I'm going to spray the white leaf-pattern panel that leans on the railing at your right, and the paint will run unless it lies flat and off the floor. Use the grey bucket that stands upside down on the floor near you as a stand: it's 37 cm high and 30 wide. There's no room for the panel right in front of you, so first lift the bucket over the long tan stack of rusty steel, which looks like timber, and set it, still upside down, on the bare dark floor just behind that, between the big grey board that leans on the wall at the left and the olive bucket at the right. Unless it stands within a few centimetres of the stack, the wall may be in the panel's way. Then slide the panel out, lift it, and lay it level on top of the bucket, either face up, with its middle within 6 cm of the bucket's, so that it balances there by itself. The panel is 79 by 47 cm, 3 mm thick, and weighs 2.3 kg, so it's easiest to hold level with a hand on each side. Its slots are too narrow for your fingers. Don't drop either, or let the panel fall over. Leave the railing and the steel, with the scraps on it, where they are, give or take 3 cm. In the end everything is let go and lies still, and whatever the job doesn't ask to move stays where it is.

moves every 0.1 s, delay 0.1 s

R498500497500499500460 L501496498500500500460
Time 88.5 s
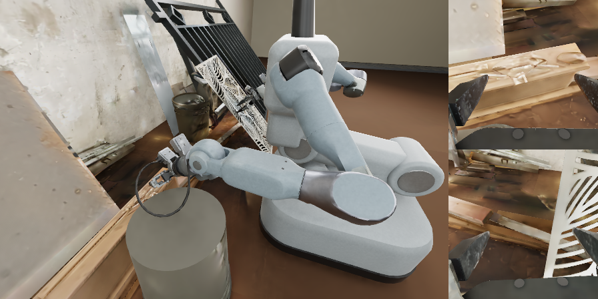C533 R518620544419559503503499600102e659570501 L439626396435562543555499584102e569575320

R495499493499498501460 L501493496500500500460
R489498485498497501460 L503484492500500501460e501476487
R485498479498495502460e499497519 L504478489500500502460e504468483
R480496473498493503460e498496525 L506474484499501502460
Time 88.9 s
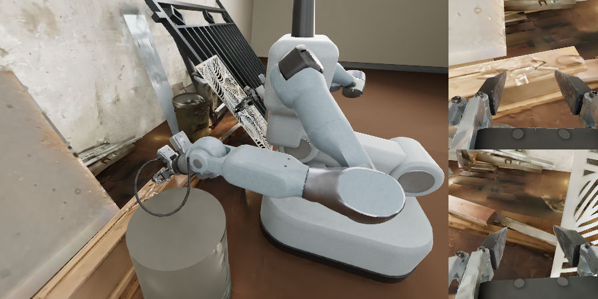C533 R514619540418557499499501600048e658570503 L440620393434561543554500584048e570570318

R480498469497493502460 L507473481500501502460
R483497474497494502467 L505477484500500502467e511473492
R483496474497494502480 L505481482500500502481e512469491
R480497472497494502495e491502528 L508483478499501502500
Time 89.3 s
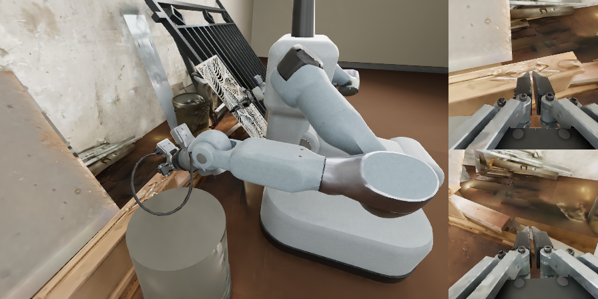C533 R507619529417555489490505599000e656571512 L442610386433559545556501583000e576561315

R477496468497493503500e489502533 L508483473499500502500
R488498479498495501500 L504489483e512480498
R487497480498495501500 L505493481500499502500e513477499
R482497475498494502500 L509495474500500503500
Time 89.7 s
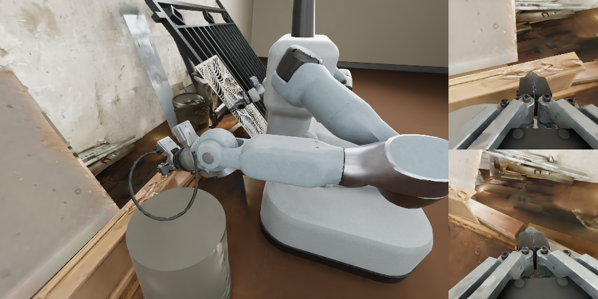C533 R501617520417553482484507598000e653573520 L444605380431557545556502583000e581554315

R478496469497492503500e482508530 L510495465499499503500
R487499482498495502500e488498526 L505497477
R488500482498496501500 L505500476500500502500
R483500475497494501500 L509501470500501503500
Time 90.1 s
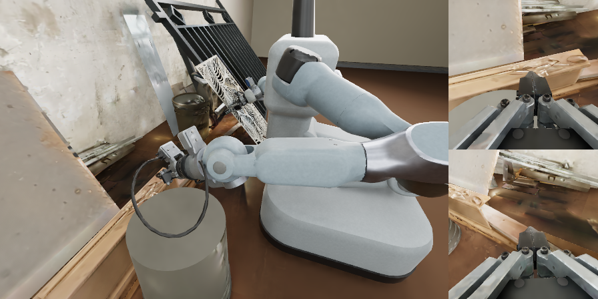C533 R494616510417550473475510596000e646576530 L448602370429553547557504582000e590550318

R479496469497492503500e475511526 L510504458499499502500
R487498483498496502500e484501522 L506502475
R488500482498496501500 L506503474500499502500
R483500475498494501500 L509502470500500504500
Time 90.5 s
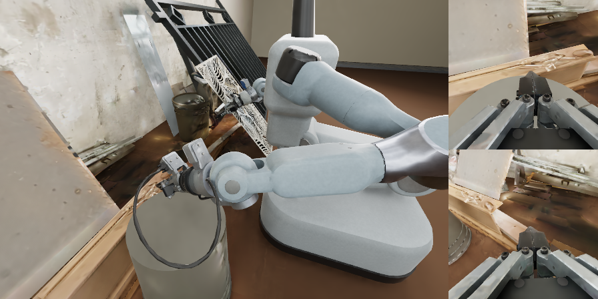C533 R487615501418546465467513594000e638579537 L451603359428550547558506582000e595548320

R479497471497493502500 L511505459500499503500
R486498483498496502500e480504518 L507503474
R486499482498496502500e479502519 L507503472500499501500
R484500475498493502500 L509501469500500503500
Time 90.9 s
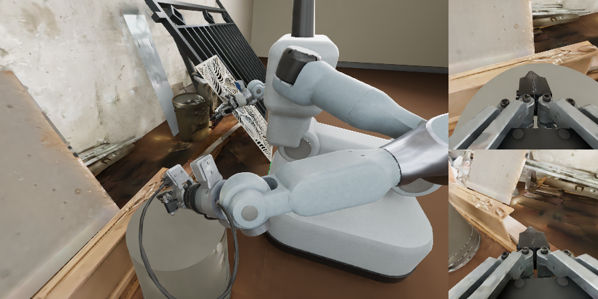C533 R480614491420542458460515590000e629584542 L454603348426547548558508581000e598548323

R480497471497493502500 L511503459499499503500
R486499483499496501500 L507503474
R487499482499495502500e478507509 L507503474500499502500
R484500475498494502500e472510509 L510502469500500503500
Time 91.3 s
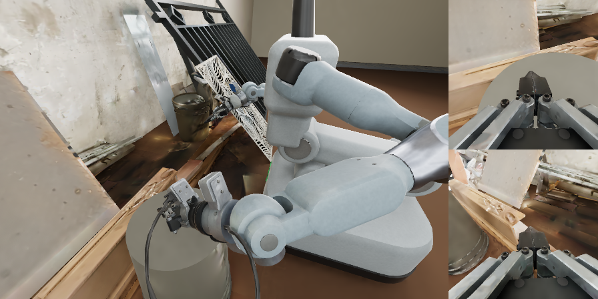C533 R474613482423539450452516586000e619590545 L458604337424544548558511581000e599548324

R481500471497493502500 L511503459500499503500
R488500482498496501500 L505501474
R489503482499496502500 L505502474500499503500
R488504473499494503500e476509501 L508502471501501504500
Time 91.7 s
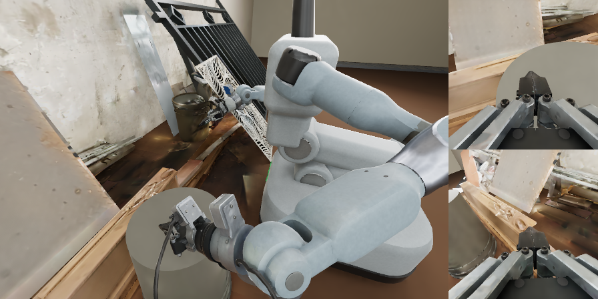C533 R468613472426535443445517582000e609594546 L461604326423541549558513581000e599550324

R487505469498492503500e472510501 L510506462501499503500
R489507468499492504500 L510510464500499503500
R490510467499492504500 L510514466500499503500
R493511467499492503500 L509515469501499503500
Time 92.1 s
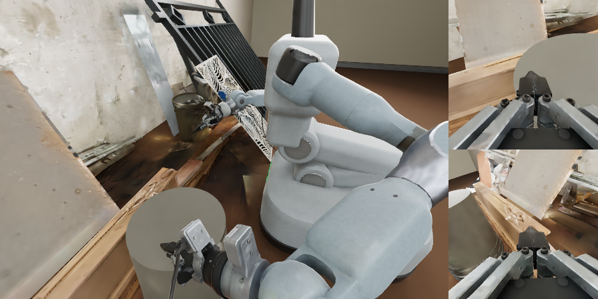C533 R464614461430530435436515575000e601598544 L465607314421537549557515580000e597553323

R494513469500492504500 L508519472
R497514467500491504500 L508523474501500502500
R498516467500492504500 L508524475501500503500
R497515467500492505500 L507528480
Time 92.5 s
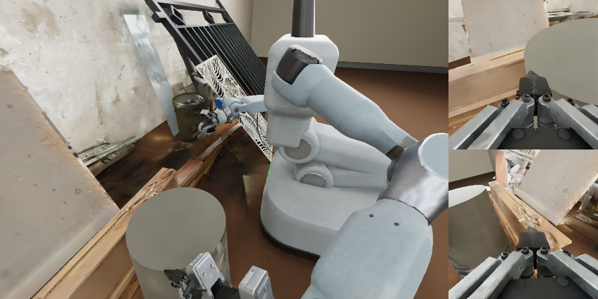C533 R462619445438525426425510566000e591603540 L469615302420532550557518580000e591559322

R498516466501491504500 L506531487500499501500
R497516467501491504500 L506532491
R498510481500495503500 L504520494
R498511481500495502500 L502518497501500501500
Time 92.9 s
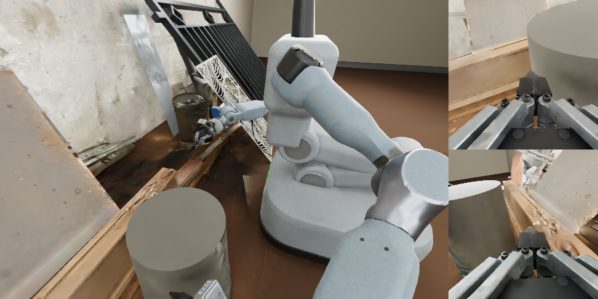C533 R462624433445521419418505557000e583607535 L471626298419532549556518581000e586565322

R498513472501493504500 L502521501
R498515466500492505500e479510480 L503527501
R499511481500495502500e489506486 L503516500
R498512481501495501500 L502512502
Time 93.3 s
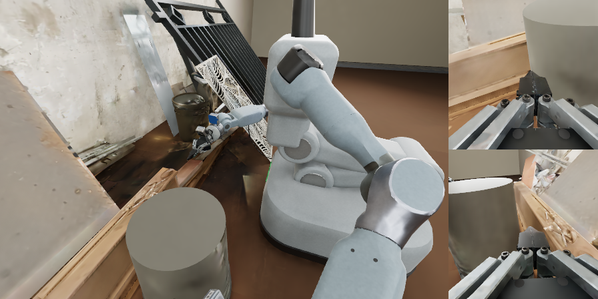C533 R462628422452518414413501549000e576609530 L472633299419530550557518580000e584570323

R497512473501493504500 L501513505
R498514466500491505500 L501516507
R499512481500495502500 L501510504e500511507
R498512481501496502500 L500506503e501510507
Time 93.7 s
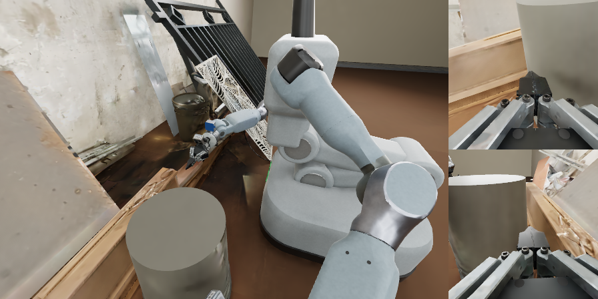C533 R461632412459516410409496540000e569611524 L472638301419531551557518580000e583572324

R499512472501494504500 L499503503
R500512465500492504500 L499505504
R499513468500494503500 L500503503
R499512473501495502500 L500501502
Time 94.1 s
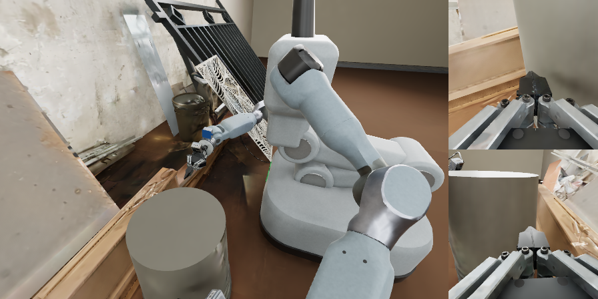C533 R460636399467514407406490532000e562612518 L472640302419530550557518580000e583574325

R500510477501496502500e480497492
R499506485e483496498
R501506487501498500500
R501504487500498500500
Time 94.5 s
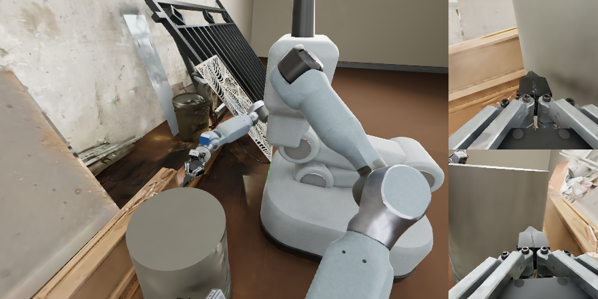C533 R461639392470514406405488528000e556611515 L472640302419530550557518580000e583575326

R500502489 Le500505503
R500503492500499501500 Le500505504
R500503493e488495503 L498498499
R500503494e488494506
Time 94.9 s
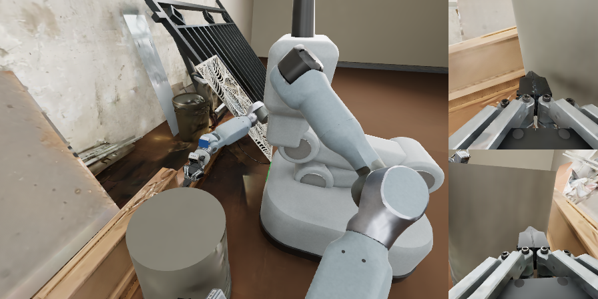C533 R460639387471513405405487527000e553611513 L472640302419530550557518580000e584576326

R502503495
R502503496
R501502495
R500501495e492496502
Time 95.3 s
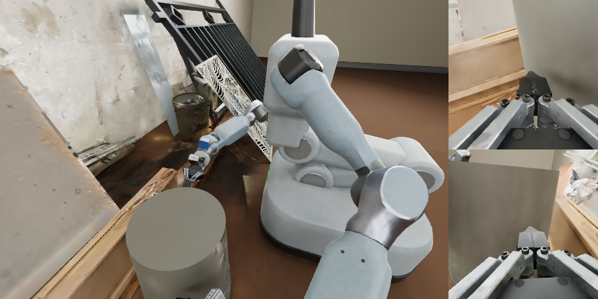C533 R461639386472513405405487527000e551610514 L472639302419530550557518580000e583576326

R500501498e493496504
R500502501
R500502502
R500502501
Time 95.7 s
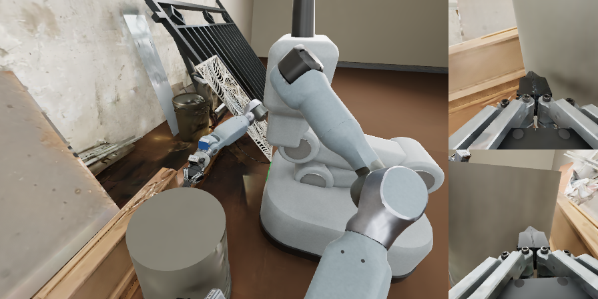C533 R461639385472513405404487526000e549609514 L472640302419530550557518580000e583576326

hold
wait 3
R501500497 L501500502
R502499494 L501499504
R503498489 L499499509
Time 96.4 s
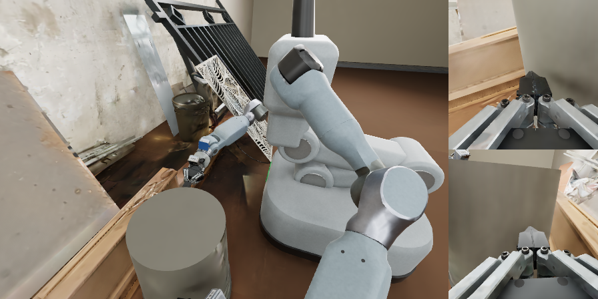C533 R461640385471514405405487527000e549609514 L472640303419530550557518580000e584576327

R504497485e492498496 L498498513500500501500
R505496482499498500500e490497495 L498497516
R505494482 L498497517500501501500
R504491484499499501500 L497496516
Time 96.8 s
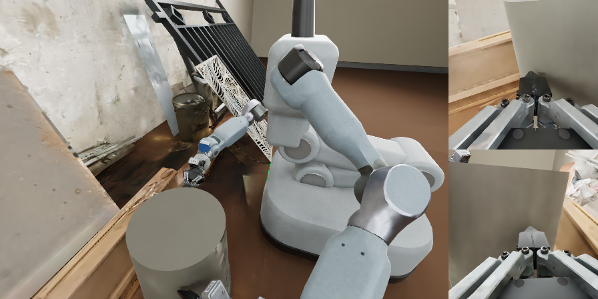C533 R462638378473513405404487526000e547609512 L471639308418529550556519581000e587576328

R506490487499499501500 L497495514500502501500
R508485488498498501500 L498492516500504501500
R511480486497497501500e493496502 L498489519500505501500
R516476490497496501500e495495508 L499485525501506501500e507501505
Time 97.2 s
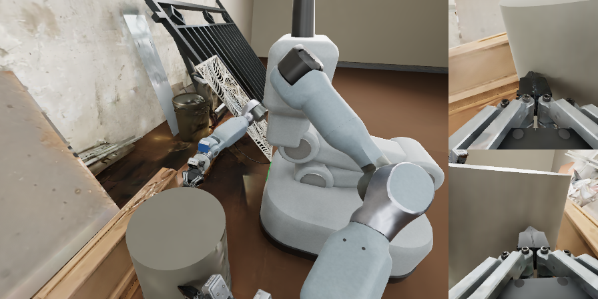C533 R461638378471514405405487528000e546608513 L472638309418530549555519581000e590576330

R522472492497495502500 L499484530501507502500e508501506
R526471500496496502500 L501485538501508503500
R528472505495496502500 L503486545501510502500
R530475510494496501500 L506490551502511501500
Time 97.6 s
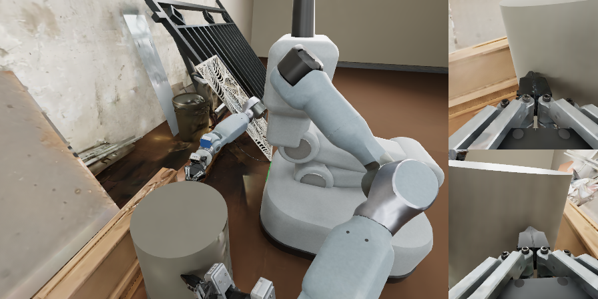C533 R464635386470515406405487528000e549607521 L474635316420529552558518579000e593575332

R531477513495496501500 L506492553502511502500
R528478507495497502500 L506495547502510501500
R527477506495497502500 L506495546502510501500
R529478510495496502500 L507494550502511502500
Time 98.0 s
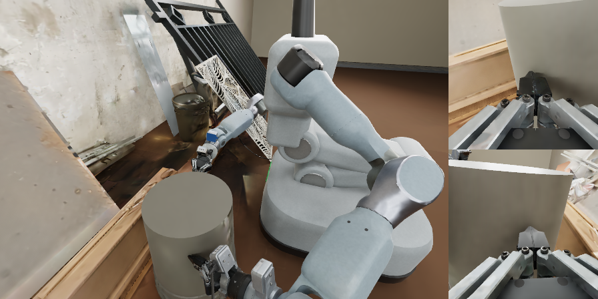C533 R469635397469514406405487529000e556605530 L476634327423528558563517576000e597574335

R526479508495496502500 L507495548502510502500
R526479508495497501500 L508494548502510501500
R528479511494497501500 L509494551502511501500
R526480507494496502500 L507495547503510502500
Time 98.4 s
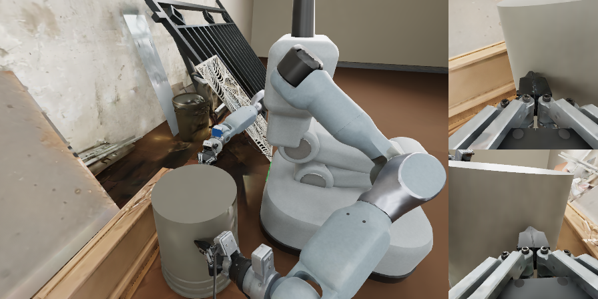C533 R474635409468514406406487531000e563602539 L480634339428528563569516571000e600574337

R526480508495496502500 L507494547503510502500
R527480512495497502500 L509494551503511501500
R524481508495497501500e521497509 L509493548502510501500
R525481507495497501500e521497508 L510494547502510501500
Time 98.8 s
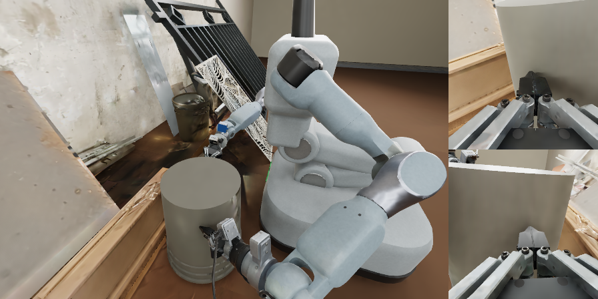C533 R479635419467513407406487532000e570599546 L482634349432526568573515567000e602574339

R526480511495497502500 L511493550503510502500
R524481508496497502500 L509493547503510502500
R524482508496497502500 L510493547503510502500
R526481511495497502500 L511492550503510502500
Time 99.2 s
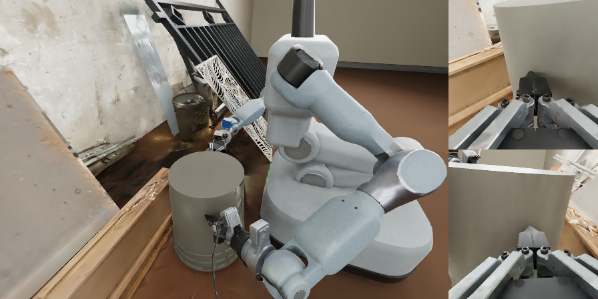C533 R484634432465512407407487533000e579595552 L485634361437525573577515562000e604574341

R523483508495497501500 L511493547503509501500
R522483508495497501500e519494505 L510492546503509501500
R524482511495497502500e522492506 L510491549504510502500
R522483508495498502500 L510492546504510502500
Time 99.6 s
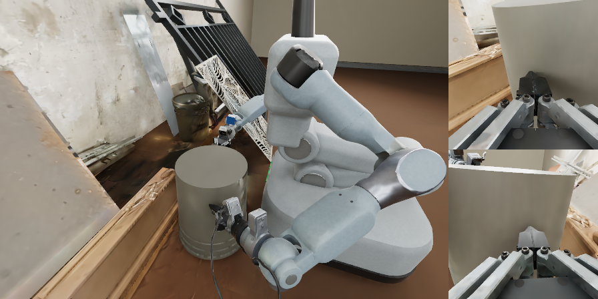C533 R489634444464512407407488534000e586589557 L488634373442524578582513556000e606574343

R521484508496498502500 L510492546504510502500e499498497
R523484512496497502500 L511491550504511502500e499498497
R521484509496497502500 L512491547503510501500
R520485509496498502500e517493503 L512491546503510501500
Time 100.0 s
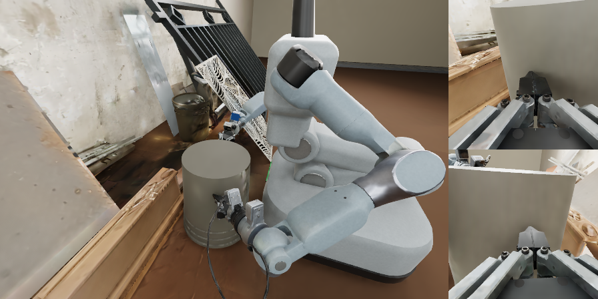C533 R494634455462511408408487536000e593583561 L491635385449523583586512550000e605574343

R522486512495498502500e520492502 L512490549504510502500
R520487509495498501500 L510490546504509502500
R519489510496498501500 L510488547505509502500
R521490514497498501500 L511488550505510502500
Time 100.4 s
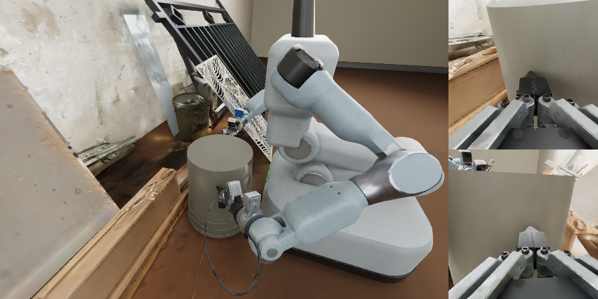C533 R499633466461510409408488538000e599578564 L493635396455522586589511544000e605575343

R519492511497498501500 L511488547504510502500e495504498
R519492511497498502500e516496498 L511487547505509502500e495504498
R521491514496498502500e519496497 L513488549505510502500
R517491511496499501500 L514488546504510502500
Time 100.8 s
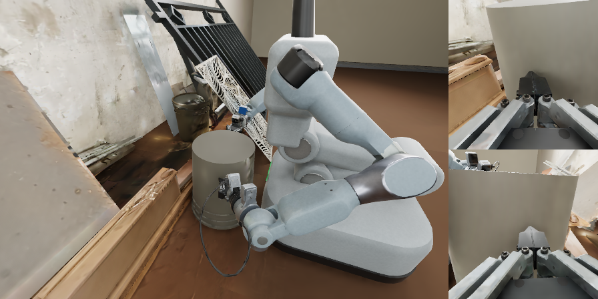C533 R505633478460509409409488539000e604572566 L496635408462521590593510536000e604577343

R516492512497499501500 L513487546505509502500
R519493514497499502500 L512486548505509502500
R517495512e515497496 L512487546505509501500
R517495511498498501500e516501494 L512485544505509502500
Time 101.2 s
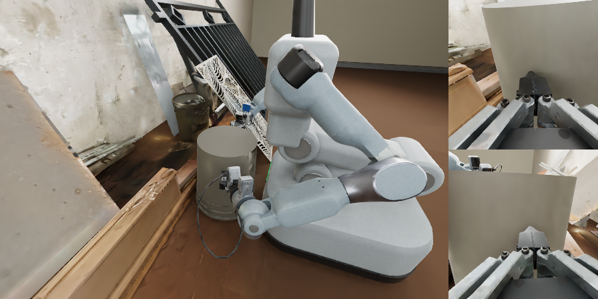C533 R509634489457509410410487541000e608568567 L499635420470519593595509529000e601580344

R516494510497499501500 L512486542505508502500e491507497
R514493509497499501500 L512486540505508501500e491505496
R511494501498499501500 L512487532504507501500
R509494498498499502500e512508491 L511486528504506502500
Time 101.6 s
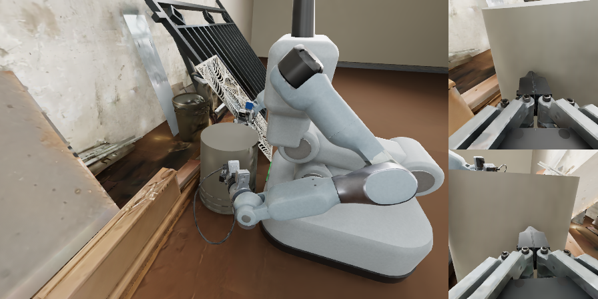C533 R513634498455509411411488543000e613567565 L500635429475518595597509523000e599583344

R509493497497498502500e511510490 L510486527504505501500
R508494496497498501500 L510487526504505501500
R506493494497498501500 L510487524504505501500
R507493492497498501500e510511489 L509486522504505501500e495502497
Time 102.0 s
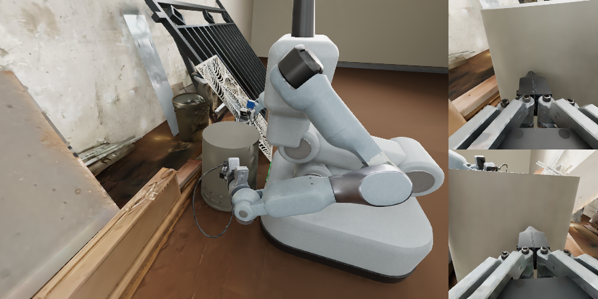C533 R514634502455509411411488544000e616568563 L501635433478518596597508521000e598584344

R507494491497498502500e513515485 L509486520504504502500e495501496
R505494491497499502500 L510486520504504502500
R505494492498498501500 L511487520504505501500
R506493492498498501500e508511489 L510487520504505501500
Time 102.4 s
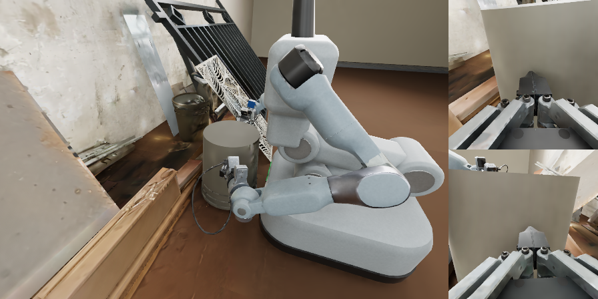C533 R515634505454509412411488545000e619571560 L501635436479517596598508520000e596585343

R506494490498497501500e510514486 L510487519504504501500
R504494488497498502500 L510488516504504501500
R503494486497498502500 L510487515504504501500
R504494485497498502500 L510487514503504501500
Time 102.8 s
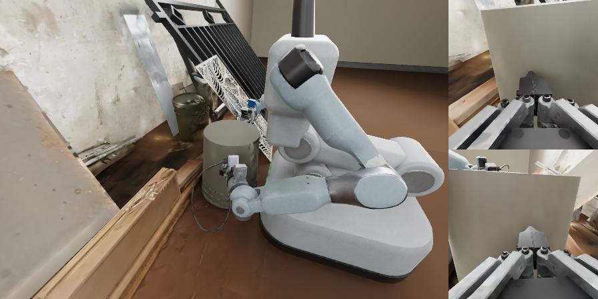C533 R516634506454509411411488544000e621573558 L501635437480516597598509519000e596585343

R504494485498497501500 L510488513503503501500
R503493485498497501500 L510488513504503501500
R503493485498497502500 L510487513504503501500
R503492485497497502500 L509487513504503501500
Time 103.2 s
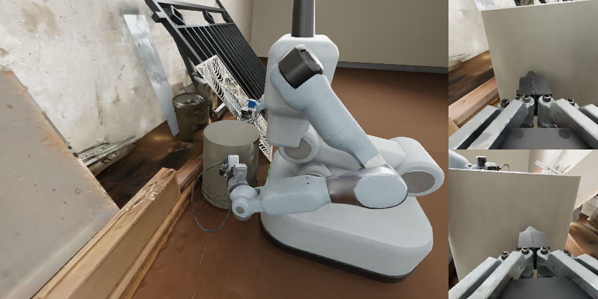C533 R516635506454509412411488545000e621573558 L502635437480517597598509519000e596585343

R503492485497497502500 L510488513503504501500
R503493485497498502500 L510488513503504501500
R504494485498498501500 L510488513503503501500
R504494485498498501500 L509488513504503501500
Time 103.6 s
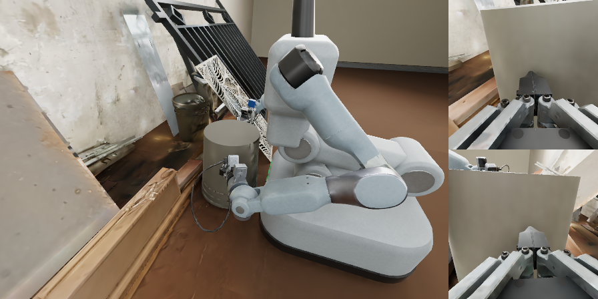C533 R516634506454509412411488545000e621574558 L502635437480517597598509519000e596585343

R504493484498497502500 L509488513504503501500
R503492484497497502500 L509488513504503501500
R503492484497497502500 L509489513503503500500
R504492484497497502500 L509489513503503500500
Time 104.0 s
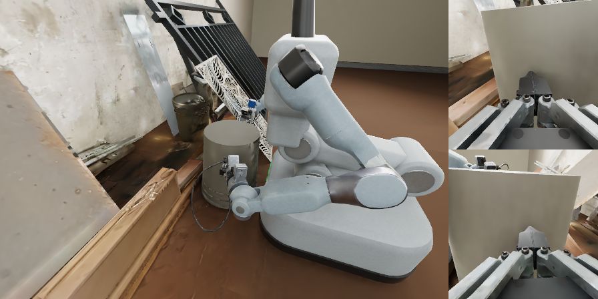C533 R516634506454509412411488545000e621573558 L502635437480516597598509519000e596585343

R504493484497497501500 L509488513503503501500
R504493484498497501500 L509488513504503501500
R504494484498497501500 L509487513504503501500
R504493484497497502500 L509488513504503501500
